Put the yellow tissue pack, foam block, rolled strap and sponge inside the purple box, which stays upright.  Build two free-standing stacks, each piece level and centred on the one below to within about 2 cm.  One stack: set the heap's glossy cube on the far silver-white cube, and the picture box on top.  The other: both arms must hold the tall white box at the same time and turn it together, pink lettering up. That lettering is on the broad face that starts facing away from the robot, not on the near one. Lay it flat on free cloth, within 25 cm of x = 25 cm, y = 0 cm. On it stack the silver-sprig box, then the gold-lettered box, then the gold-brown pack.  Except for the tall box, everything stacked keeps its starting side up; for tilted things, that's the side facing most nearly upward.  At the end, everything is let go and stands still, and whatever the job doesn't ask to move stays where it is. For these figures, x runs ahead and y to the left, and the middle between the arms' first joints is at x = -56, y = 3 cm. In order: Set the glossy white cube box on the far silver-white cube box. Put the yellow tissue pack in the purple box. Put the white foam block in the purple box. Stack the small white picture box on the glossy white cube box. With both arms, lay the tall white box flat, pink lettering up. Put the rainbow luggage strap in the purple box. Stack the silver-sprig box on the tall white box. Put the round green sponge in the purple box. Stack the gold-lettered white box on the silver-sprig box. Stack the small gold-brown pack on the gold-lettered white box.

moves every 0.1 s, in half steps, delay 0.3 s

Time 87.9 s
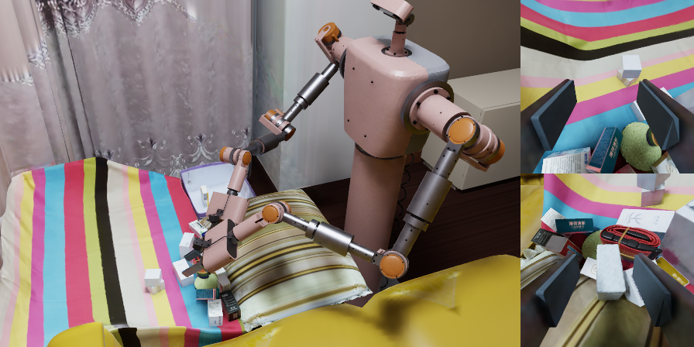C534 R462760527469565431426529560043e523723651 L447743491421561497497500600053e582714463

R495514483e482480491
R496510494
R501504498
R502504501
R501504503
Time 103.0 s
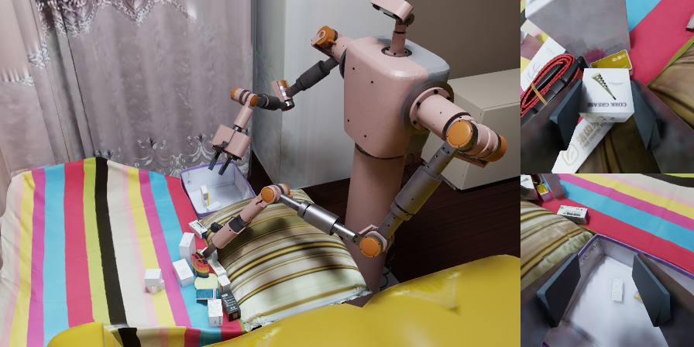C534 R457750619454571446424500565045e527731725 L458770534436576500536531588039e577725494

L476394485509494505500
L450392463514488509500
L428398446519484513500
L408448430522480516500
L396496417525476518500e478468479
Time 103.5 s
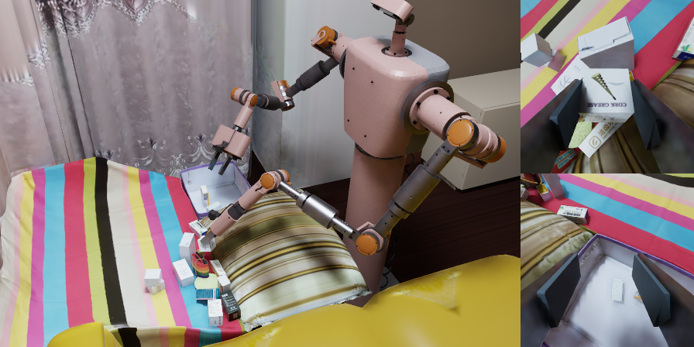C534 R457750619454571446424500565045e527731725 L454751531433574501531526591039e573721493

L400522417525476518500e478468484
L404530418522478516500
L421528431517480512500
L435526444516484510500
L462528469511490506500e478472501
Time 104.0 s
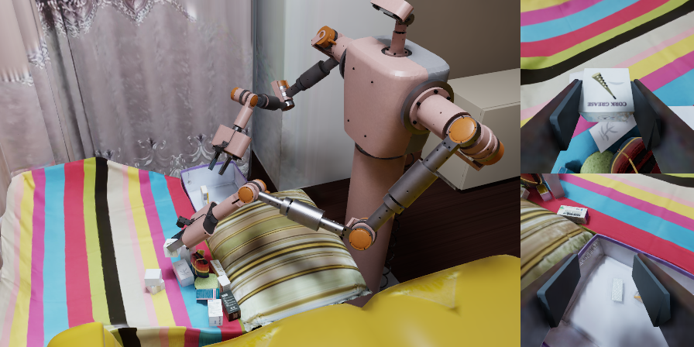C534 R457750619454571446424500565045e527731725 L428748512422562502509508599039e566713490

L484530486504496501500e488482493
L494528494
L499524497
L501512498
hold
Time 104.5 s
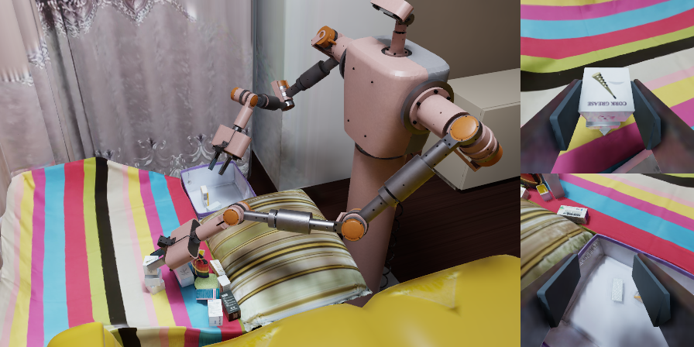C534 R457750619454571446424500565045e527731725 L419755504419558500500500600039e562708492

hold
hold
L500500500500500500540
L500500500500500500540
L500500500500500500523
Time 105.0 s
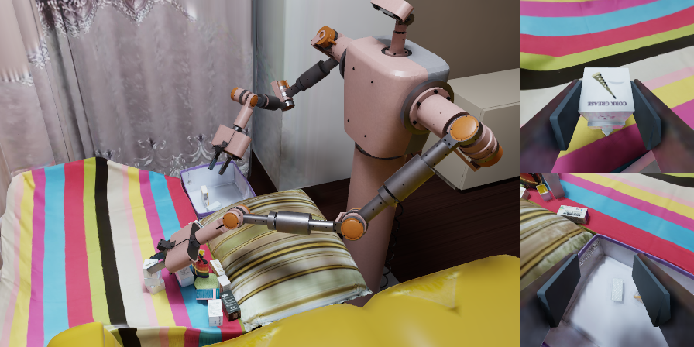C534 R457750619454571446424500565045e527731725 L419756504418558500501501600039e561708493

hold
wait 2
L506480502
L511460506
L539466538500504489500
L568484563498510476500
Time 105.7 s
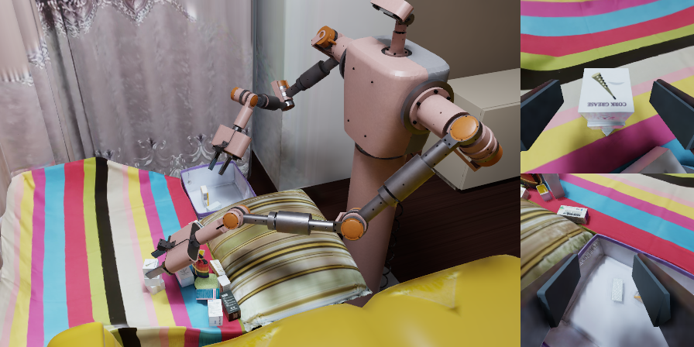C534 R457750619454571446424500565045e527731725 L419755505419558500500500600077e562708492

L584500584498514470500e503496475
L589512594499514468500e497490486
L584516584496514469500
L578514579498512471500
L559514566497510478500
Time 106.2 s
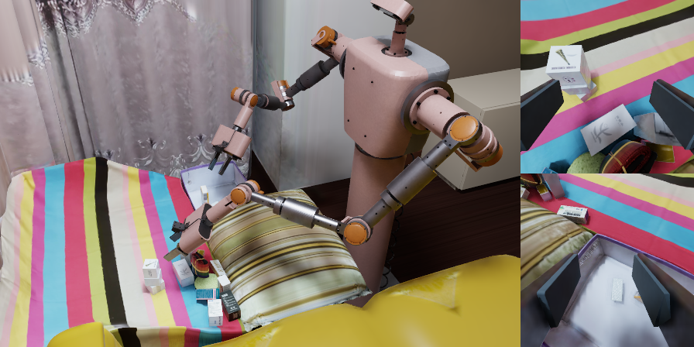C534 R457750619454571446424500565045e527731725 L437752520433574505509501600077e563709489

L544512554498510482500
L514516531500504489500
L490518511
L490510503
hold
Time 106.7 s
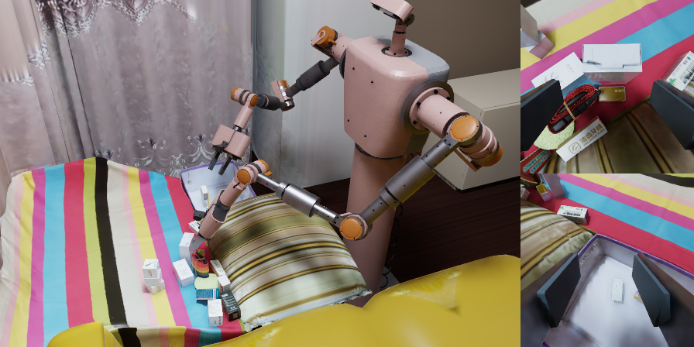C534 R457750619454571446424500565045e527731725 L450756535449586509517500599077e561708492

hold
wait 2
L483504505
L465510509499498502500
L461522507
L466532507
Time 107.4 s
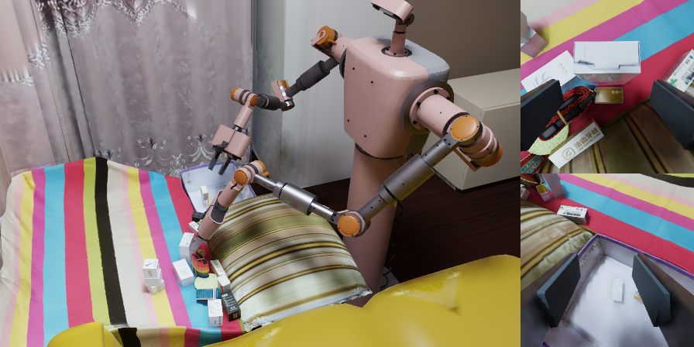C534 R457750619454571446424500565045e527731725 L448758536449586508517500599077e559706495

L475532504
L484528503
L491514501
L497504501
hold
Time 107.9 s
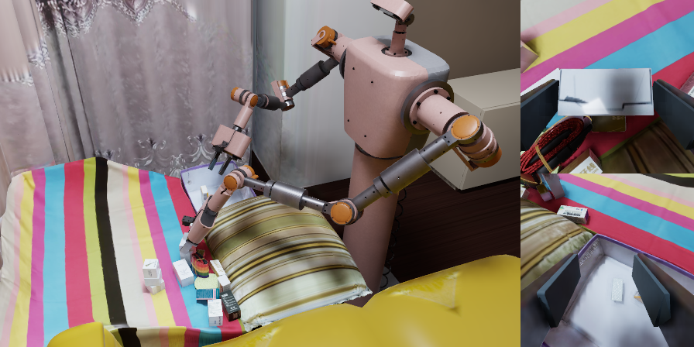C534 R457750619454571446424500565045e527731725 L440765537448585508516501599077e556702501

hold
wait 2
L500500500498500499495
L500500500498500499495
L500500500500500500492
L501500498500500500492
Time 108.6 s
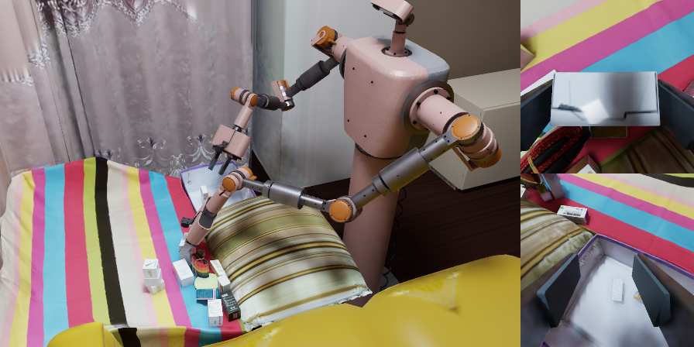C534 R457750619454571446424500565045e527731725 L440765537449585508516501599075e555701502

L500500500500500500492
L500500500500500500492
L500500500500500500492
L500500500500500500495
L500500500500500500495
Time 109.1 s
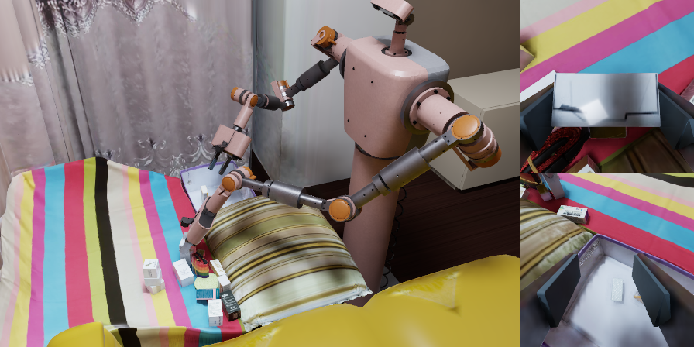C534 R457750619454571446424500565045e527731725 L439765537449585507516501599065e555701503

L500500500500500500506
hold
hold
hold
R503488491489494502533 L497482509
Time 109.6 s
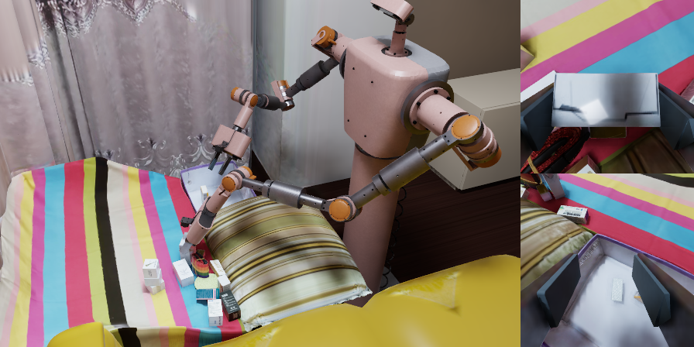C534 R457750619454571446424500565045e528731726 L439765537449585507516501599065e555701503

R509476482479488505533 L493464519
R513466475469484508513 L496438535499506502500
R517460470463482508500 L501420543499512502500
R519452466456480510500 L529404549500532500500e491476465
R520446463452478510500 L552394555502548501500e496478445
